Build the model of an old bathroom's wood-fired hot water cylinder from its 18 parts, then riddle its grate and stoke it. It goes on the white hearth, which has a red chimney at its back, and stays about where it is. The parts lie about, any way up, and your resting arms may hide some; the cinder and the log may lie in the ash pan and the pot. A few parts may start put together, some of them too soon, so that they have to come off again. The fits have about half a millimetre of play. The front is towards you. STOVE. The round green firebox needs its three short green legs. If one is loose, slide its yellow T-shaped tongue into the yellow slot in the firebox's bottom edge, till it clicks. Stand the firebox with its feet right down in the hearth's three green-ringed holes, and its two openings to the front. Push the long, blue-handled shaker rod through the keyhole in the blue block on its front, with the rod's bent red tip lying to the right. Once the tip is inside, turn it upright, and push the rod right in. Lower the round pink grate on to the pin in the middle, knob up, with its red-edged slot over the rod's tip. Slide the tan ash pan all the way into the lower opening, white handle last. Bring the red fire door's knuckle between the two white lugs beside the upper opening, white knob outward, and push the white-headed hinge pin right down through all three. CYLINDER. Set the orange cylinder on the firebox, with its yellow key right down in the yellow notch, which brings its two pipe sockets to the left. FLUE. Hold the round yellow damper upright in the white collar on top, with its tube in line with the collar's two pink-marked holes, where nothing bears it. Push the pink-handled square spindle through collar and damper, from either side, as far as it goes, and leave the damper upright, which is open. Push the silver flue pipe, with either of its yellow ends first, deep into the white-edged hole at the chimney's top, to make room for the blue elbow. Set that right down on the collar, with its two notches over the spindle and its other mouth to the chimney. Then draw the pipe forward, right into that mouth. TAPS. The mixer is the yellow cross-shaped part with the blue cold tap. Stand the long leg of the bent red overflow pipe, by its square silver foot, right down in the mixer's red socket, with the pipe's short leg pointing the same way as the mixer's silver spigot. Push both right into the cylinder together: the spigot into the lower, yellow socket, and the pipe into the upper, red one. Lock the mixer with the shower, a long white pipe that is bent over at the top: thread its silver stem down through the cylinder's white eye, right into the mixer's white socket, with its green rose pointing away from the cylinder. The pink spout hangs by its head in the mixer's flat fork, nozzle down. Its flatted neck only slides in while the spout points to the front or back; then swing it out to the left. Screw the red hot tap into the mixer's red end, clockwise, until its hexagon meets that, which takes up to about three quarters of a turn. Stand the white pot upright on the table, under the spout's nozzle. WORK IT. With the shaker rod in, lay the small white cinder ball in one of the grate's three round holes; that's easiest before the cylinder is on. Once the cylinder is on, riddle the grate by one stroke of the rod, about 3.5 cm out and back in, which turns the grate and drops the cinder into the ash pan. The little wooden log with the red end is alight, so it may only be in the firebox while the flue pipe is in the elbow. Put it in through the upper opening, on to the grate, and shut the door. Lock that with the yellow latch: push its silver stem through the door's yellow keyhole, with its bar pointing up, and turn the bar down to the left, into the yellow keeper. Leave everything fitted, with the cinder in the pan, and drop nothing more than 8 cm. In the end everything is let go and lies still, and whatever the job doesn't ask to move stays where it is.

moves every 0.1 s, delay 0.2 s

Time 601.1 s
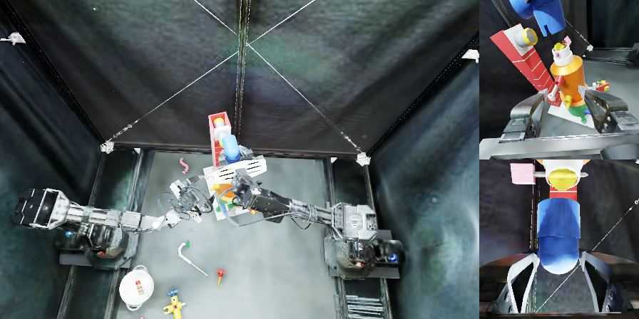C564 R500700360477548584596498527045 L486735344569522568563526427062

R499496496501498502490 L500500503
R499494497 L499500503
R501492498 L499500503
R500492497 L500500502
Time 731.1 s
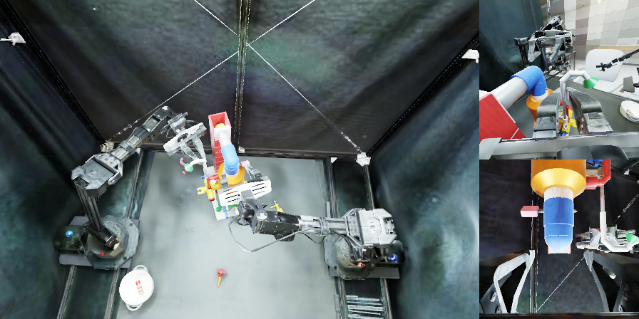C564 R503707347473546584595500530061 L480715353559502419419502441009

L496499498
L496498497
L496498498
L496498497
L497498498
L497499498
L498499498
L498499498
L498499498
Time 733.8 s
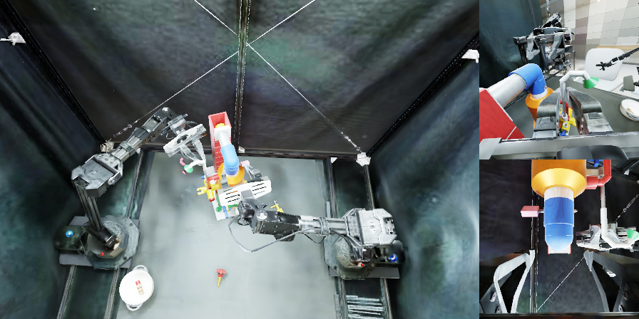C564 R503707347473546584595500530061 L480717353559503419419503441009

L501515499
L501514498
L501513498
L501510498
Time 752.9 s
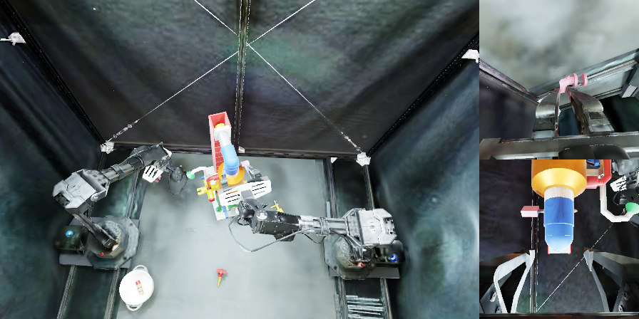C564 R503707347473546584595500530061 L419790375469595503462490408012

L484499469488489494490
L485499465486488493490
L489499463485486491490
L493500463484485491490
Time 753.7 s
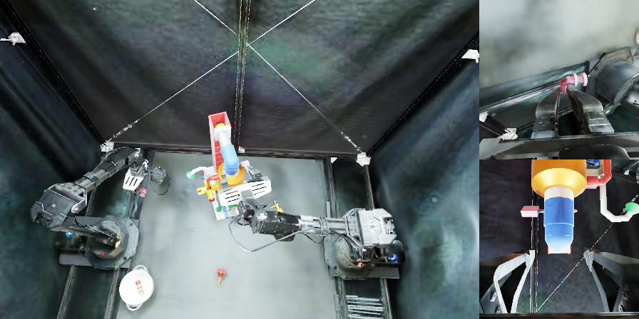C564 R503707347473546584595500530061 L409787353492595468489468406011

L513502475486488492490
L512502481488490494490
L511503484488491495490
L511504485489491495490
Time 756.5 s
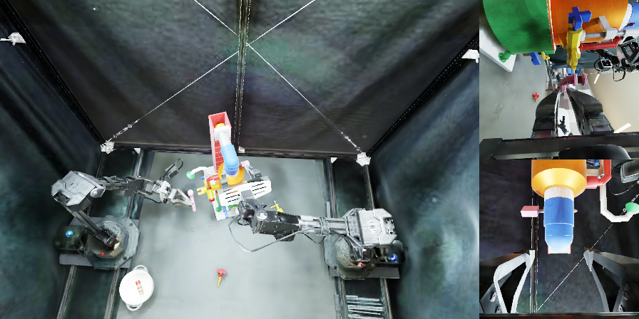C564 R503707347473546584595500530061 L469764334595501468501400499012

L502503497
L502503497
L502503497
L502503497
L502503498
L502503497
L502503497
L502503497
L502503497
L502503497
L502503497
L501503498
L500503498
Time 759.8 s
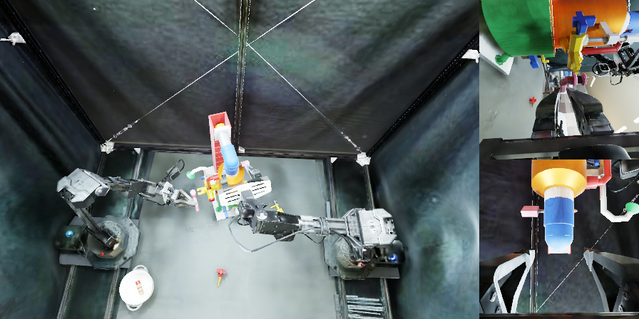C564 R503707347473546584595500530061 L472764334596497471498400503012

L501501501
L501501500
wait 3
L503501502
L505501503
L506500503
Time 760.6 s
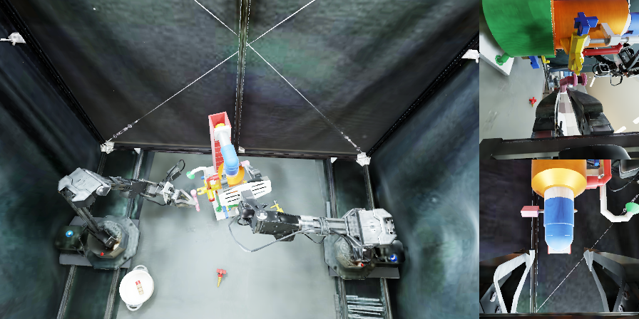C564 R503707347473546584595500530061 L472765335596497471498400504012

L507500503
L507500503
L507500502
L506501503
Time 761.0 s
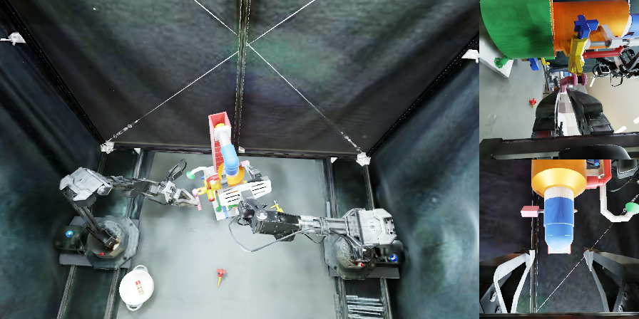C564 R503707347473546584595500530061 L474764335596497471498400503012

L506502503
L504502502
L501501501
hold
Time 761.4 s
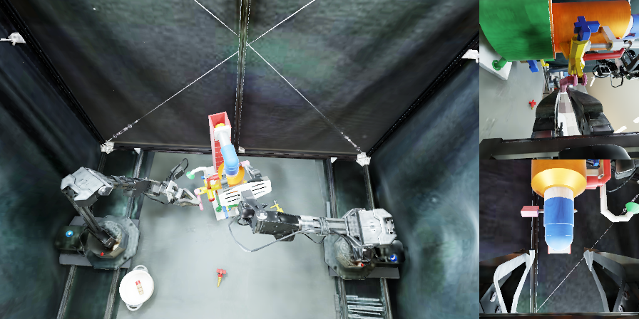C564 R503707347473546584595500530061 L476764336596497471498400503012

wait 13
L503500501
L505500503
L506501503
L506500502
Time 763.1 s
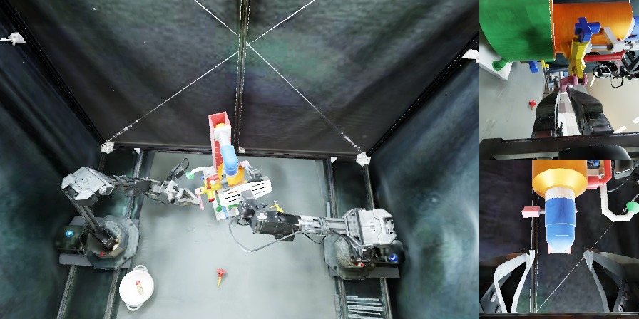C564 R503707347473546584595500530061 L476764336596497471498400503012

L505500502
L505501503
L503501501
L500500500
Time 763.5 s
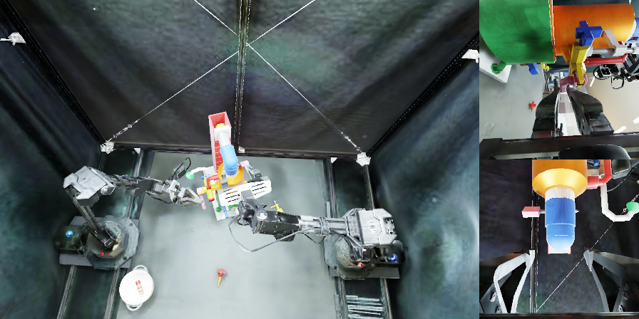C564 R503707347473546584595500530061 L478764337596497471498400503012

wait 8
L499500500500504500509
L498500501500508500500
L497501501500510500500
L496500500500511500500
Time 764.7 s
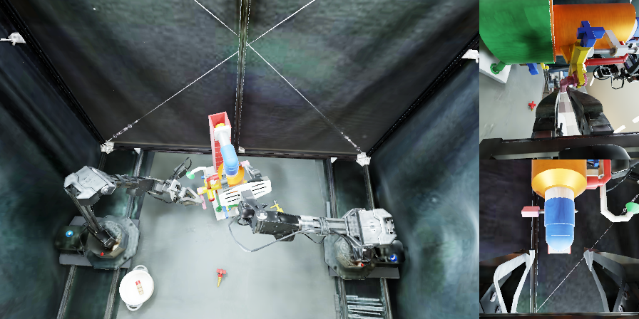C564 R503707347473546584595500530061 L478764337595497469498400504012

L495500500501511500500
L495500501501511500500
L495499500501512499500
L495500500500512499500
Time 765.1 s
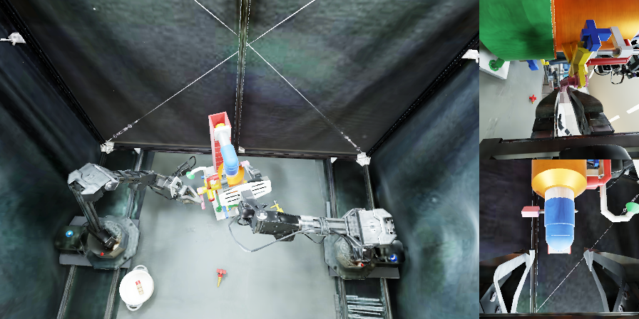C564 R503707347473546584595500530061 L477765336590497457499400504012

L495500501501511499500
L495500501501511500500
L495499501501511500500
L495499501501512500500
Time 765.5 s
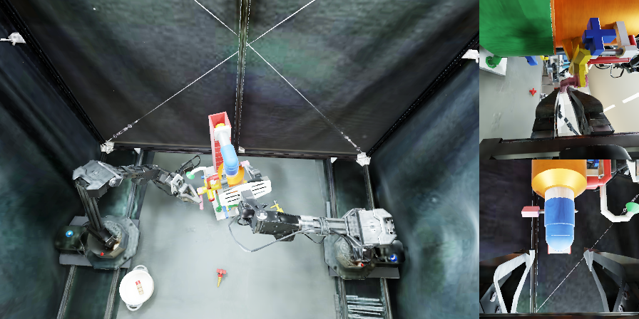C564 R503707347473546584595500530061 L476765336584497446499400505012

L494500501501512499500
L494499501501512499500
L495500501501512499500
L495499500501512499500
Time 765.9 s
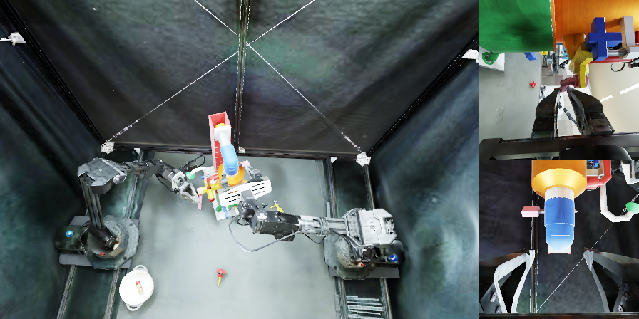C564 R503707347473546584595500530061 L475765336576497435500400505012

L495499500501512500500
L496499501501512500500
L496499501501512499500
L496499501501512499500
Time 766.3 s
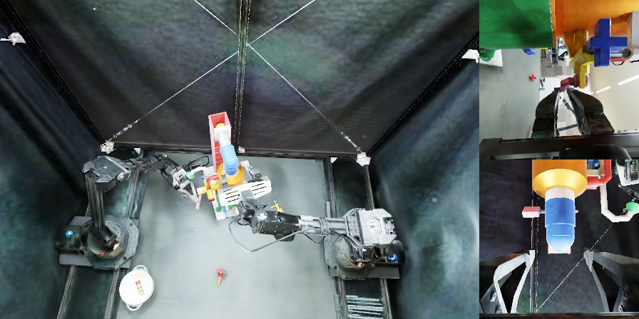C564 R503707347473546584595500530061 L473765336567497426501400505012

L495500501501512499500
L495499502501512500500
L495500502501512500500
L496499501501512499500
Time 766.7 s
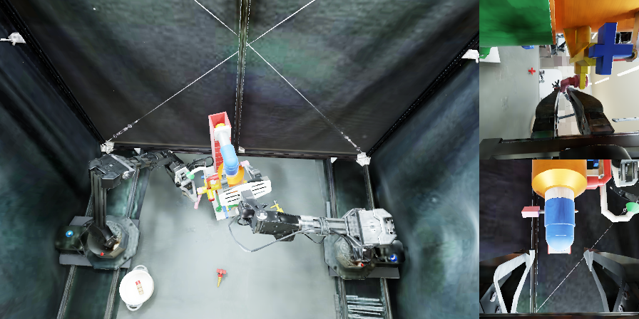C564 R503707347473546584595500530061 L472765336557497418502400505012

L497498502501507499500
L497497501501503499500
L498498501
L498498501
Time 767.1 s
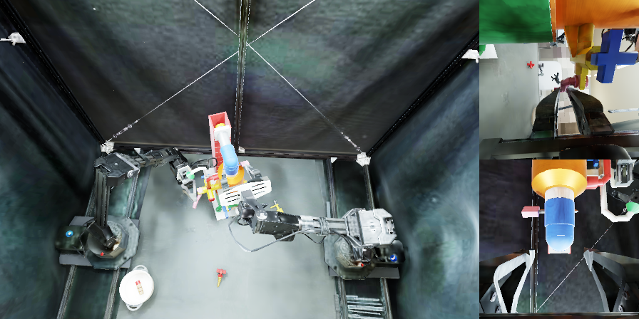C564 R503707347473546584595500530061 L471765337548497412502400505012

L498498501
L498498501
L498497501
L498498501
L499498501
L498498501
L499498501
L499498501
L499498501
L499498501
L498498501
L497497503
L496496505502501498500
L494495506503501498500
L493495506503501498500
L492494508502500498500
L492494509502500498500
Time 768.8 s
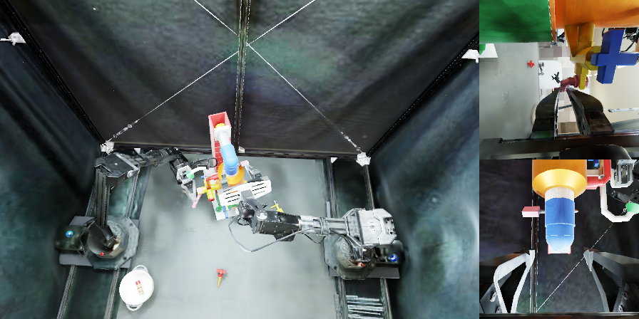C564 R503707347473546584595500530061 L470765337547498412502400504012

L492496510
L492498511501500498500
L494499510
L494498511
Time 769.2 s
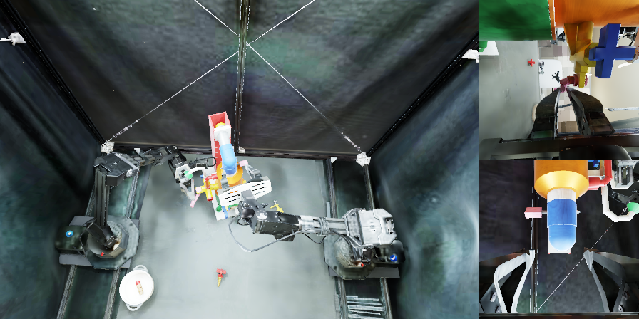C564 R503707347473546584595500530061 L469765338546498411503400504012

L494498512501499499500
L494498514
L493497515
L494496513
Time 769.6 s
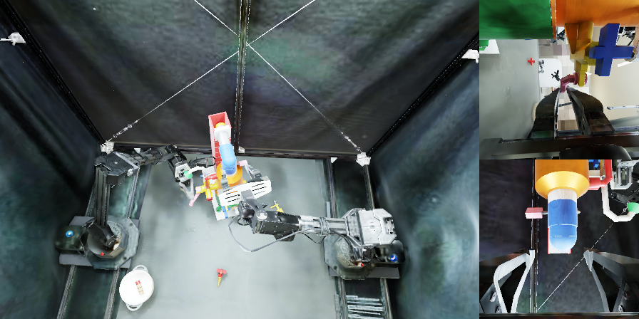C564 R503707347473546584595500530061 L468765339545497411503400504013

L496496511501497498509
L497496509501498498500
L497496508
L497496507
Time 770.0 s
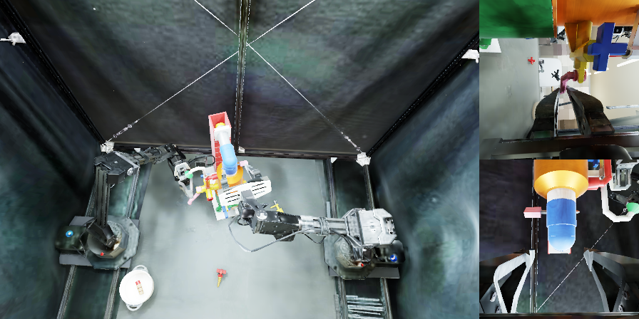C564 R503707347473546584595500530061 L467765340546497411503400505013

L497496506
L498496506
L498497504
L499497504
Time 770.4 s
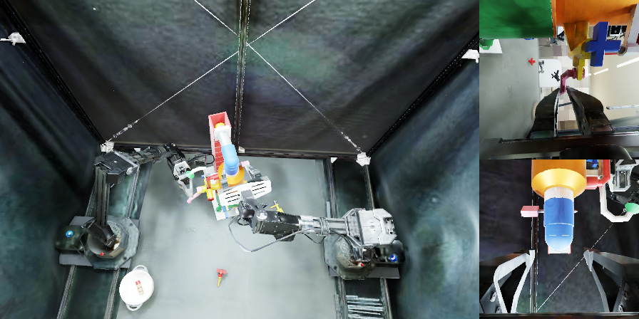C564 R503707347473546584595500530061 L467765341546497411503400505013

L499497503
L499496503
L499497503
L499497503
L499497503
L499497503
L499497503
L499497503
L499497502
L499497502
L499497502
L499498502
L500497502
L499497502
L500498502
L500497502
L500498501
L500497502
L499498504
L499499505
L498498506
L498497508
L499496508
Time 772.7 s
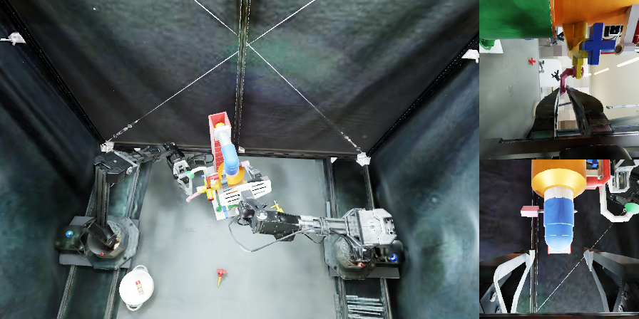C564 R503707347473546584595500530061 L466765342546497411502400504013

L499496508
L500497504
L500498501
hold
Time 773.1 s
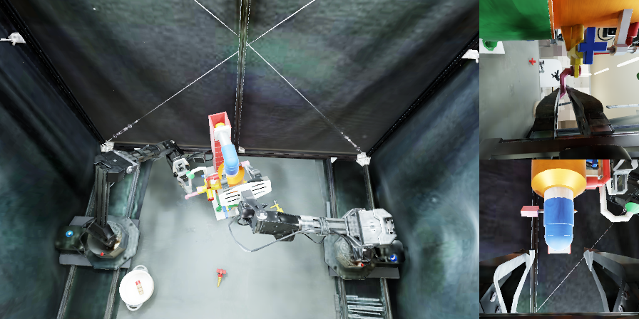C564 R503707347473546584595500530061 L466764344546498411502400504012

hold
L500498500
hold
L500498500
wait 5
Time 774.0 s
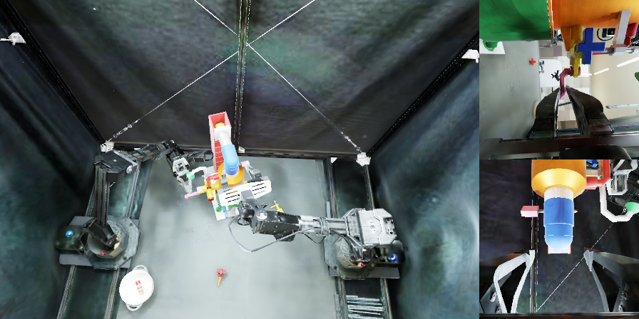C564 R503707347473546584595500530061 L466764344547497412502400504012

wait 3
L500499500501500500518
L500499500500500500518
L500500500501500500510
hold
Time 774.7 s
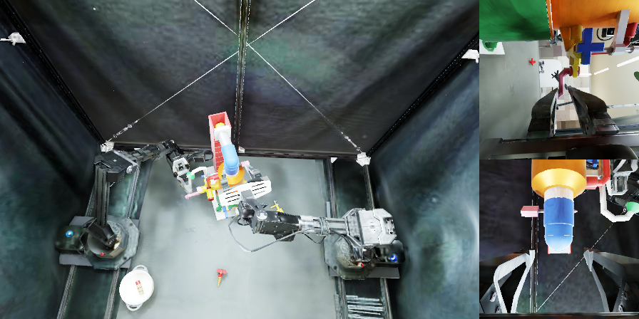C564 R503707347473546584595500530061 L466764344547497412501400504024

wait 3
L494502511500500501500
L487504523
L474504520502503500500
L465504509504506499500
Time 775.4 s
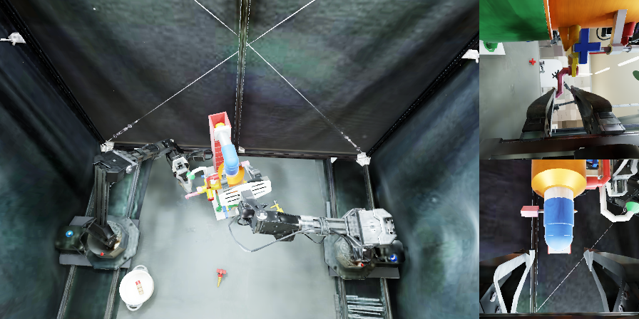C564 R503707347473546584595500530061 L465763346547498412501400502030

L463505492507510497500
L464504480509512496500
L469503477509511497500
L470504474510512498500
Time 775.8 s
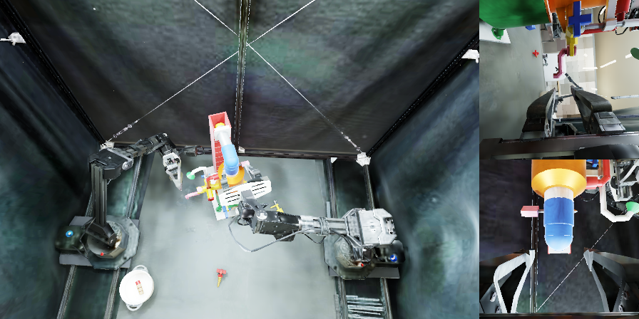C564 R503707347473546584595500530061 L455764349542502409498400497030

L470506471511513497500
L477507476508511498500
L478508474509512498500
L476509470511514497500
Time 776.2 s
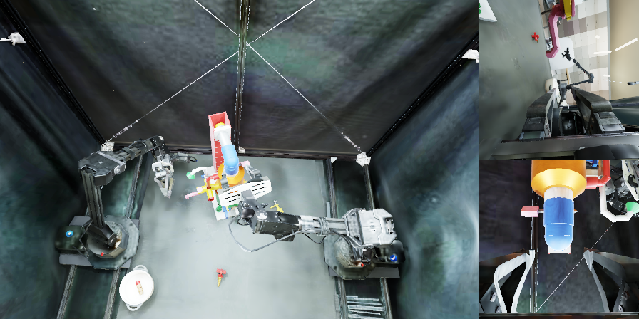C564 R503707347473546584595500530061 L443766340527515405489402482030

L477511465513517496500
L479513466514517497500
L483514466514517497500
L485515467514517496500
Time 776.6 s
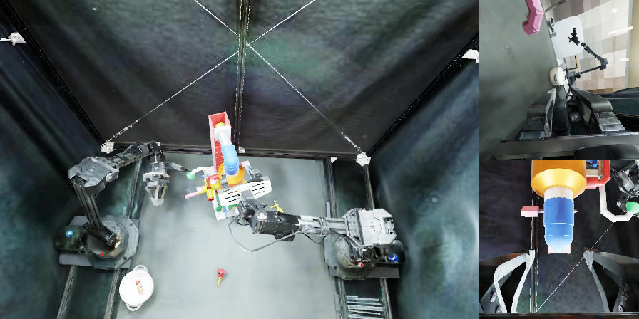C564 R503707347473546584595500530061 L435768331513528405479407469030

L490516468514518496500
L493516468514518496500
L496517469513518496500
L498517470513517497500
